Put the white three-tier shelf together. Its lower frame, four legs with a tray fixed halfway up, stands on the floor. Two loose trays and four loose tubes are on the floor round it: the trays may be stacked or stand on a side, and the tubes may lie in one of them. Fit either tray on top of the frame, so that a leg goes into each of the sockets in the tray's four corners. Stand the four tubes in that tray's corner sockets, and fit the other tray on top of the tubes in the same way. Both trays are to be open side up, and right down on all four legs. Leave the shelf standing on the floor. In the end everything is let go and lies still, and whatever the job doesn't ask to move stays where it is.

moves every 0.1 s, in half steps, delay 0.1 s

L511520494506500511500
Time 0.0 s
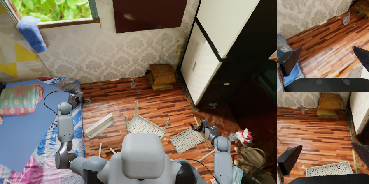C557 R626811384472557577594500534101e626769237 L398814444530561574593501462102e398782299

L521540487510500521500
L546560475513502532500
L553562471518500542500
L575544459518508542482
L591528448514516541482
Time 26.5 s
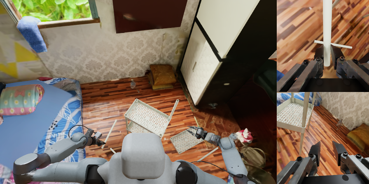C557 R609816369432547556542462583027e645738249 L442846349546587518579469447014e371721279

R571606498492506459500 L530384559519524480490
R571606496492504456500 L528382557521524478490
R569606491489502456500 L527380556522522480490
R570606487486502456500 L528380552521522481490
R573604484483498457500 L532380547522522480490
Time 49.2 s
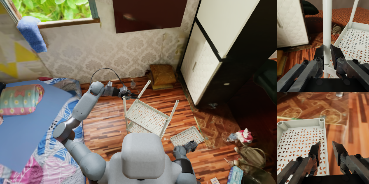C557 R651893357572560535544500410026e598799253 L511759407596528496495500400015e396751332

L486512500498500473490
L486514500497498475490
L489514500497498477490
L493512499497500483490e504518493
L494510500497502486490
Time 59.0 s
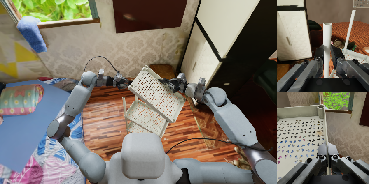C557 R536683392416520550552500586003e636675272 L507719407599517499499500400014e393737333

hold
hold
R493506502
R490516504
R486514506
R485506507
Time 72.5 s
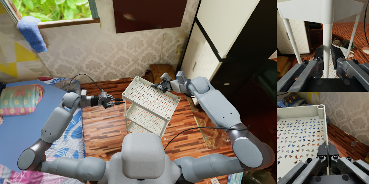C557 R528708397429558540551504586003e612650283 L488719376598517509509499400015e372729292

R499512501
R500508503
R502506504
R504506501
R506506500
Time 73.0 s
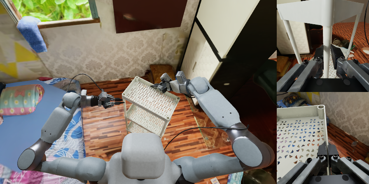C557 R527709398429558540551504586003e612650284 L488719376598517509509499400015e372729292

R506506497
R504506496
R503506497
R499506499
R499506501
R497506503
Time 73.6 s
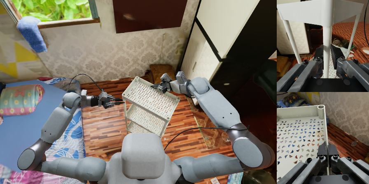C557 R527709397429558540551504586003e612650283 L488719376598517509509500400015e372729292

R499506504
R503506506
R504506501
R504504498
R503504497
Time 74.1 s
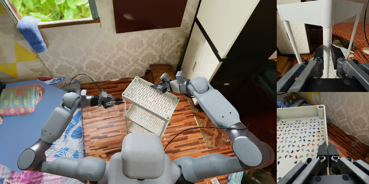C557 R527709398429558540551504586003e612650284 L488719376598517509509500400015e372729292

R503508500
R503510500
R503510500
R500500500
hold
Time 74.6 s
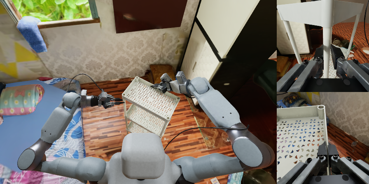C557 R527709397429558540551504586003e612650284 L488719376598517509509500400015e372729292

hold
hold
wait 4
L500500500500500500514
R500502500503500500498 L499500501500500500511
L494500500500500500514
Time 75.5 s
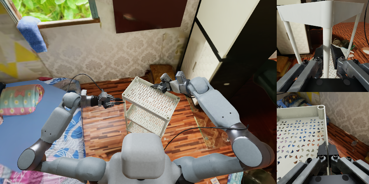C557 R527709398429558540551503586003e612650284 L488719376598517509509499400019e372729292

R498504496 L492500500500498500508
R500504497501500499498 L473500499500498500511
R500504497503500497498 L459500497500500500508
R500504497 L435502499500498500513
R500504497501500496498 L419502498500498500510
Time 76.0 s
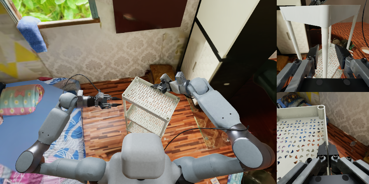C557 R527709397430558541551502586003e612650283 L482719374598517508509500400036e372728288

L417502500499498501512
L424504502500498500508
L445502503499498499505
L465504502
L484502502
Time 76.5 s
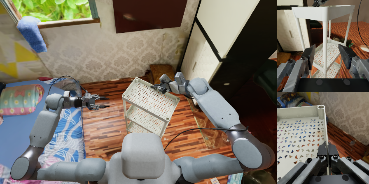C557 R527709397431559541551501586003e611650282 L464719373598517509509499400049e371725281

L493502502
hold
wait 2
R500502500501500499520
R500502500501500499520
R500500500500500500521
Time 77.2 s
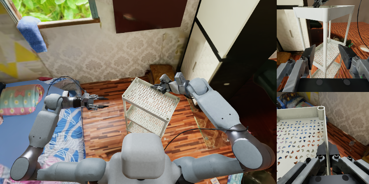C557 R527709397431559542552500586011e611650282 L463719373598517509509499400049e371725280

R500496500500500500510
R503474497500500500508
R504452496500500500505
R521430490501500501511
R539424479501500501509
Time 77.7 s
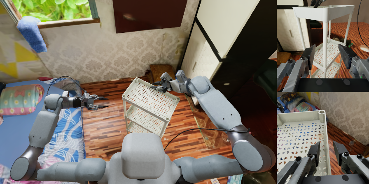C557 R528704396431559541551501586031e611650280 L463719373598517509509499400049e371725280

R560434472503500500514
R571448463503500500510
R570466464501502501510
R562478467501502501506e502506452
R542490476e486494465
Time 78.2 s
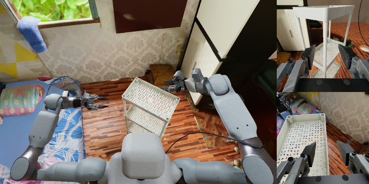C557 R543691387431559541551500586048e615653269 L463719373598517509509499400049e371725280

R529496487
R514500494
R504498498
hold
hold
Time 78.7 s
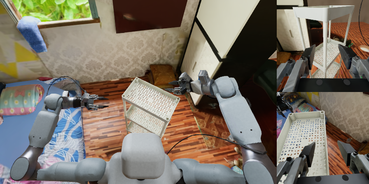C557 R548690385431559542552500586050e614653264 L463719373598517509509499400049e371725280

hold
hold
hold
hold
hold
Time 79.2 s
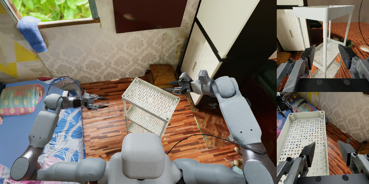C557 R548690385431559542551500586050e614653264 L463719373598517509509499400049e371725280

hold
hold
hold
hold
hold
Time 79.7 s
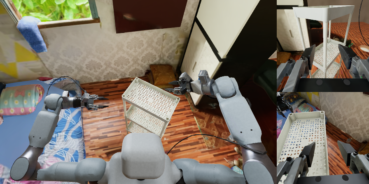C557 R548690385431559542551500586050e614653264 L463719373598517509509499400049e371725280

done
